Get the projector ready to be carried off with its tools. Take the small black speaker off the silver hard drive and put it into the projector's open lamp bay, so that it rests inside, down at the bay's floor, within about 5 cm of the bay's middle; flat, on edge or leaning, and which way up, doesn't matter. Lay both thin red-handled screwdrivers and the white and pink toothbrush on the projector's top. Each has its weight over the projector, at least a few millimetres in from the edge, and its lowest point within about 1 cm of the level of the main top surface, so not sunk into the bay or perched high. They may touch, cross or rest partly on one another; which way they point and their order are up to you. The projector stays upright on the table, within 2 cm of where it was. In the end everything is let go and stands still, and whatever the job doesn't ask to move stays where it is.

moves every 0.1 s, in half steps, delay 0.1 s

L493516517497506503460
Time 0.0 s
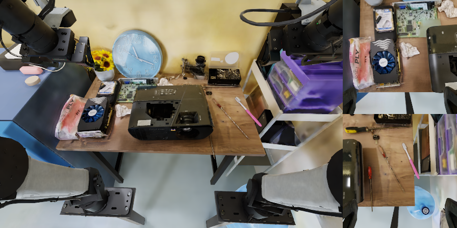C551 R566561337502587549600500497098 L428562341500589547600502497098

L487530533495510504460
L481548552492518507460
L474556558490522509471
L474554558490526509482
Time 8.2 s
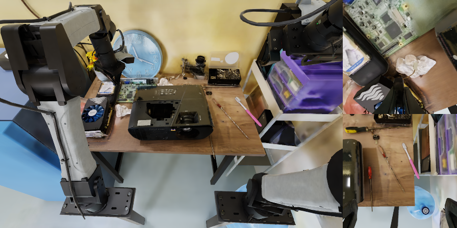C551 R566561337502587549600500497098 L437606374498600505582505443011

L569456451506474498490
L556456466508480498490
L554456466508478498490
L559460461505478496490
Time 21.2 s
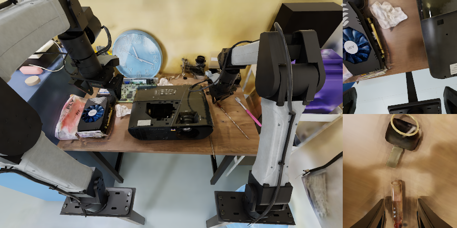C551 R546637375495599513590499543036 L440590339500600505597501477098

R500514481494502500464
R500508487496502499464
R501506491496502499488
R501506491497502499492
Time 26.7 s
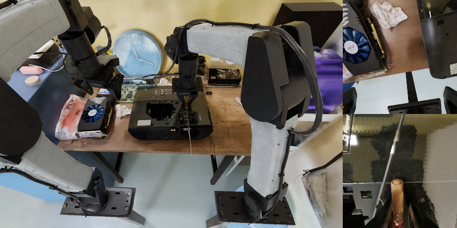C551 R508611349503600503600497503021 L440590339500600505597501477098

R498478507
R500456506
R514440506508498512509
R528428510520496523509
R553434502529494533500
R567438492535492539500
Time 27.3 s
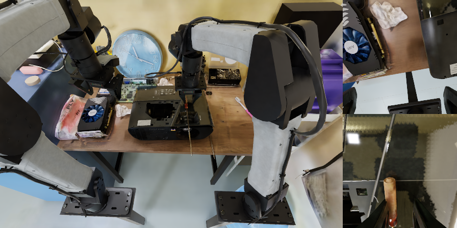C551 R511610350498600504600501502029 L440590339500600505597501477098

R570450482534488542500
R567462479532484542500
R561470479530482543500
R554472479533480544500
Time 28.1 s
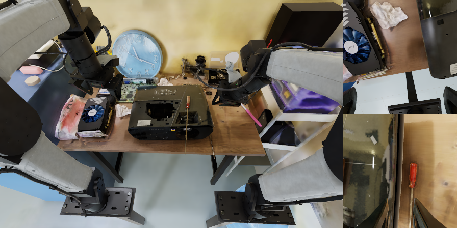C551 R536610346460586533592539510029 L440590339500600505597501477098

R507520487528480529500
R493528492521484519500
R486528496514488510500
R493528498509492508500
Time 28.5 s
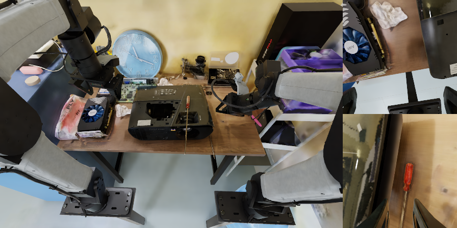C551 R539618344448576539585548520029 L440590339500600505597501477098

R494522500506494505500
R494514502506496505500
R493508504506496505500
R491504505506498505500
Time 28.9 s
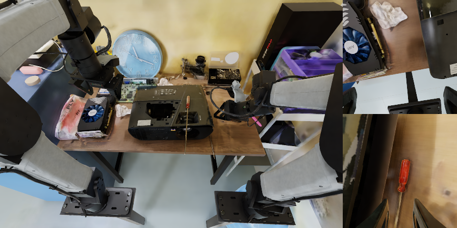C551 R539625343447575539585549521029 L440590339500600505597501477098

R491502505506498505500
R491500505506498505500
R492500507
R491500505
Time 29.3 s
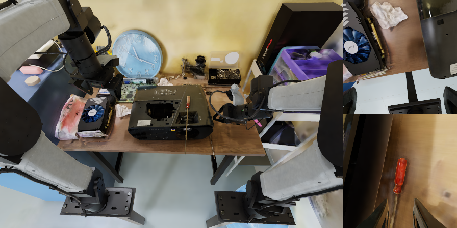C551 R538628343447575540585548522029 L440590339500600505597501477098

R491496505
R491490505
R492484507
R492482507
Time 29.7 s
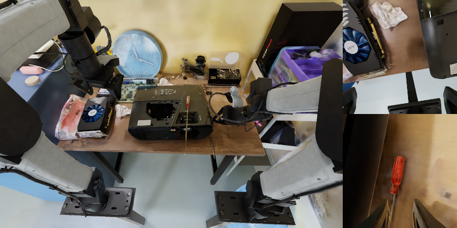C551 R538630343447575540585549522029 L440590339500600505597501477098

R492482509
R492482509
R494484508
R497486509
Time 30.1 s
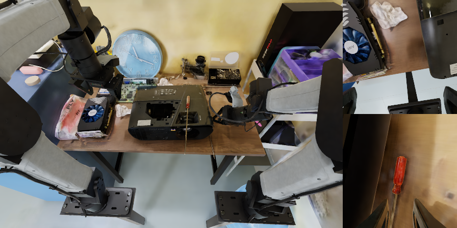C551 R538630343446574539584550522029 L440590339500600505597501477098

R499486509
R500488508
R501488510
R503488510
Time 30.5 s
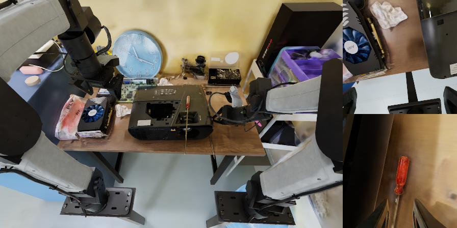C551 R537630343445573539583551523029 L440590339500600505597501477098

R502490506
R501496502
hold
hold
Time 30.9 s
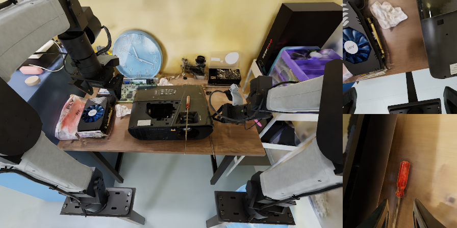C551 R537628344445573541583550524029 L440590339500600505597501477098

hold
R491516511
R483530520
R482540522
R487546512491502499500
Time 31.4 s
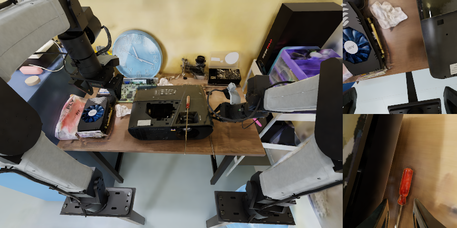C551 R535629347444571542583549526029 L440590339500600505597501477098

R490542509491504499500
R492536509492504496500
R494534508494504495500
R496532508494504495500
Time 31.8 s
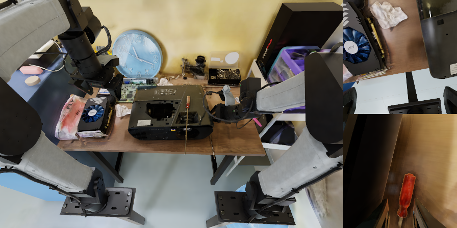C551 R532633349443572541582550526029 L440590339500600505597501477098

R499532509495504497500
R500532506495504497500
R500530506495504497500
R501526504494504495500
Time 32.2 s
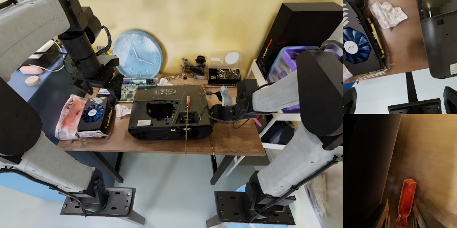C551 R531635350443572541582551526029 L440590339500600505597501477098

R503524501494504495500
R505520503497502497500
R507518502
R506518500
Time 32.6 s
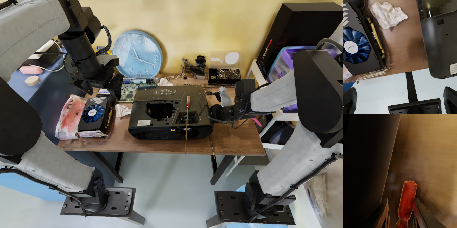C551 R530636350444572540582551525029 L440590339500600505597501477098

R506516500
R506514500
R506512498
R505512496
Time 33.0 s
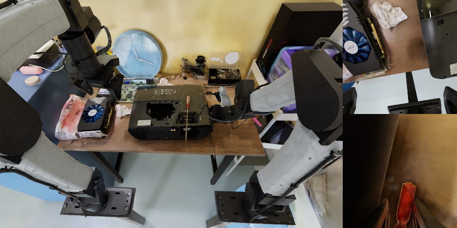C551 R530636351444572541582551525029 L440590339500600505597501477098

R506512494
R506512494
R504512492
R502510493
R502510493
R502510493
R502510493
R504510492
R504510492495502497471
R502510493495502497471
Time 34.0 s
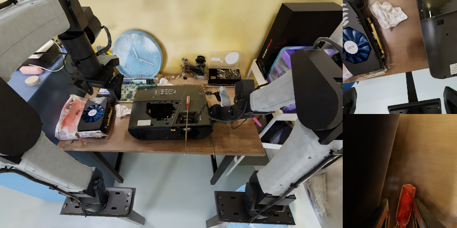C551 R530637351444572541583550525022 L440590339500600505597501477098

R500504494497500499486
R503504495497502499486
R503504495497502499486
R515486493
R528468489
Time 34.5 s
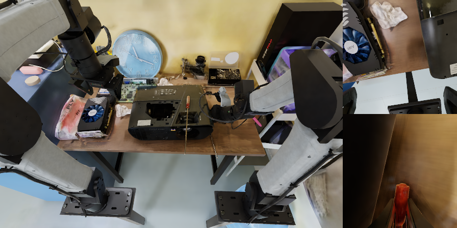C551 R530637351444572540583551525015 L440590339500600505597501477098

R534432494501502496490
R533394506510502493490
R523354528522502489490
R512324546529502487490
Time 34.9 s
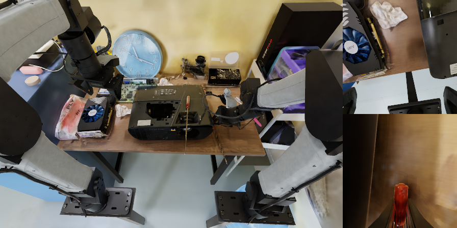C551 R535633344448580531586550515014 L440590339500600505597501477098

R504362545529502491490
R492368540526504490490
R474366525515504489490
R449368533517512480490
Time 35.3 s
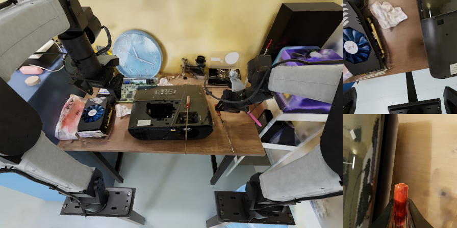C551 R537616347456583535590541515014 L440590339500600505597501477098

R434380544525518471490
R429422535518524471490
R442450529513528475490
R455460529512528479490
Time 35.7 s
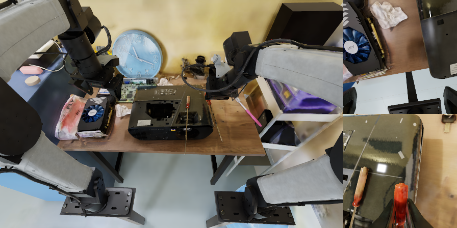C551 R526604350471587540596525516014 L440590339500600505597501477098

R463468528510524484490
R468468525510520491490
R470464524511518495490
R471462522512514498490
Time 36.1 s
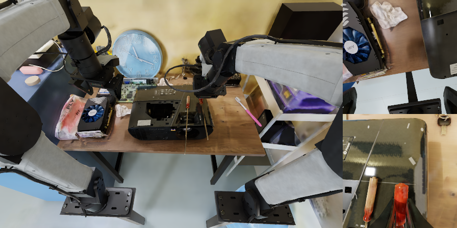C551 R520605352486590541599512508014 L440590339500600505597501477098

R471464522513510500490
R472464519511508503490
R470466518511508503490
R467464516511506503490
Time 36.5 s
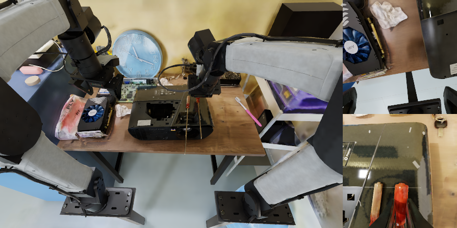C551 R518605353493590543600506504014 L440590339500600505597501477098

R469464516509506503490
R477464513510504505490
R481464514511504507490
R483464512509502510490
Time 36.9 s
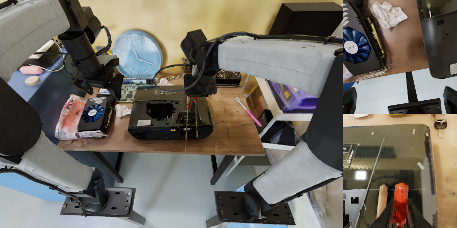C551 R516605354497590543600503501014 L440590339500600505597501477098

R481466512509500510490
R481466512509500510490
R484472509507500510490
R489480504506500506490
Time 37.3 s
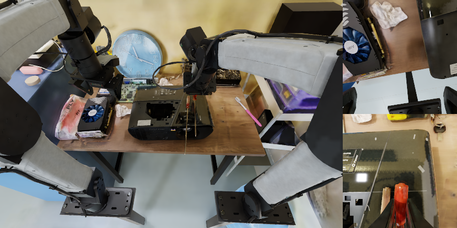C551 R515603355496589545600504501014 L440590339500600505597501477098

R490486503504500507490
R492486502504498505490
R494488502
R496490501
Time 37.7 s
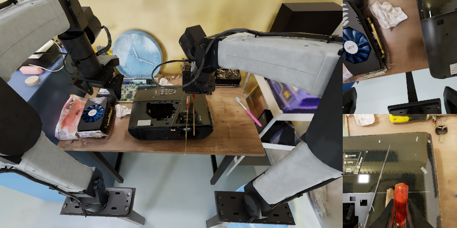C551 R514602355495589546600506500014 L440590339500600505597501477098

R498492501
R500494500
R502496499
hold
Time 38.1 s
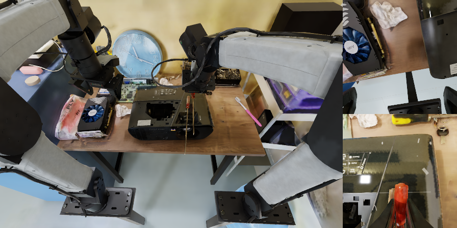C551 R513601355493588547600507501014 L440590339500600505597501477098

hold
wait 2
R502516499496494499490
R502528499489490499490
R501530497489490499490
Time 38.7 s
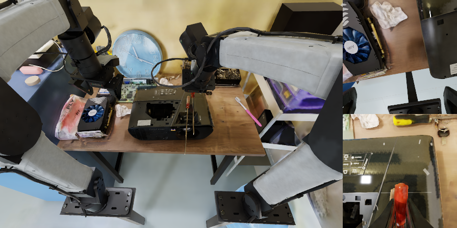C551 R513600355492588547600508502014 L440590339500600505597501477098

R503540497487490498490
R506548498486490496490
R508554498484492495490
R509554495484494495490
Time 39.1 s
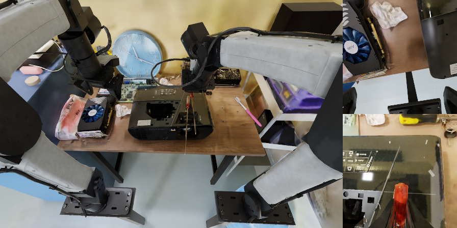C551 R512601355488588545599509508014 L440590339500600505597501477098

R509554495486496494490
R509552495488498495490
R510558493488500495490
R513564490486500494490
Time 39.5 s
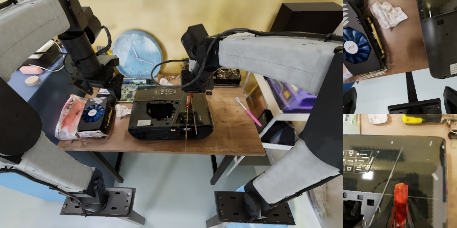C551 R511602356487588545599510511014 L440590339500600505597501477098

R516564485485500492490
R517558486485502492490
R517552486486502494490
R515548487486502494490
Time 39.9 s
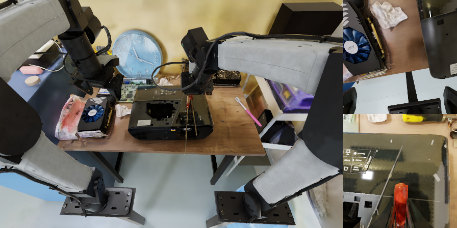C551 R511604356487589544599509511014 L440590339500600505597501477098

R515550487486502494490
R515548487486502494490
R512540490487502493490
R506522494492500496490
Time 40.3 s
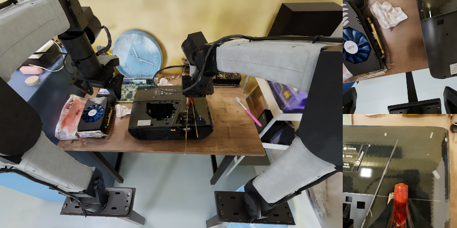C551 R512608356489591541599508510014 L440590339500600505597501477098

R503510495
R503508495
R503508495
R503508495
R503508495
R503506497
R503506497
R503506497
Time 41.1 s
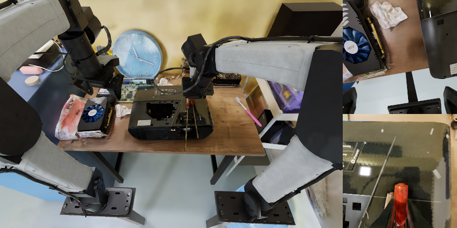C551 R513609355489591540599508510014 L440590339500600505597501477098

R501506496
R501506496
R501506497
R501506497
R501504497
R501506497
R499504498
R499504498
R499504498
R499504498
R499504498
R499504498
R499504498
hold
R499504498500500500514
R499504498500500500508
R501504497500500500506
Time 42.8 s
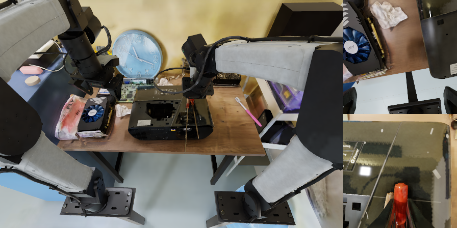C551 R513609356489591540599507509019 L440590339500600505597501477098

R499504496
R499504496
R499504496
R499504496
R503480495
R505454496
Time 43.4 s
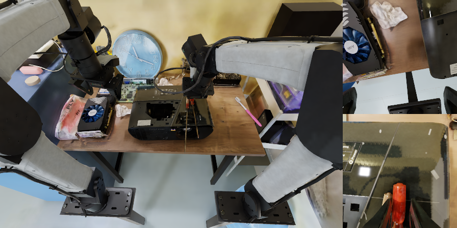C551 R513609356490591540599507509022 L440590339500600505597501477098

R532448501497496497510
R555444514499492498510
R567426540509490501506
R570428543511488501500
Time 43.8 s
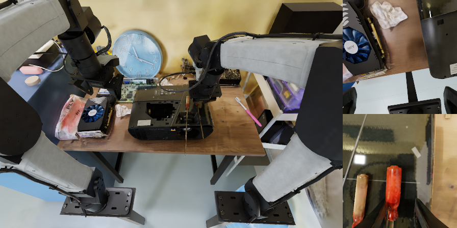C551 R522611350495596527600503509032 L440590339500600505597501477098

R566432544515484502500
R567440542513482500500
R547442538515482502500
R550442539517482501500
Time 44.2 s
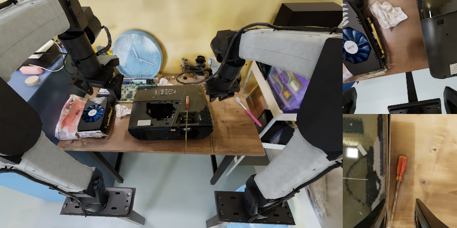C551 R536609351497598521599501512032 L440590339500600505597501477098

R558442538515482500500
R574442542514484498500
R555442543516486497500
R555444542516484497500
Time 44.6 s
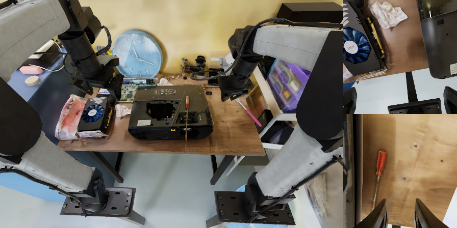C551 R547609352497599515598500518032 L440590339500600505597501477098

R563444541515482495500
R580446542515484493500
R563446541517486495500
R562456539515484493500
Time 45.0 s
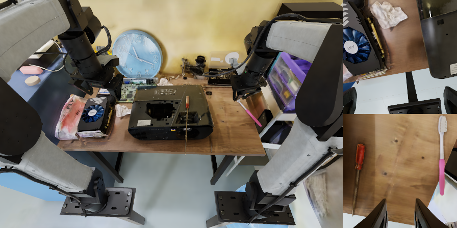C551 R558609353498599511597500523032 L440590339500600505597501477098

R569464539512482490500
R583472539511482488500
R566468538513484490500
R553484536518486490500
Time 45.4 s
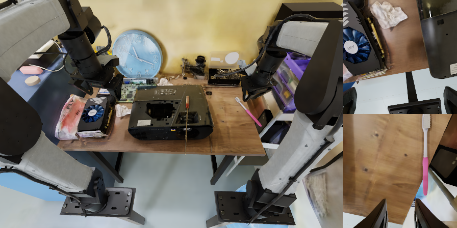C551 R569612353498600506596500529032 L440590339500600505597501477098

R544500539520490490500
R544516532518494490500
R538524520510496493500
R529516518511498495500
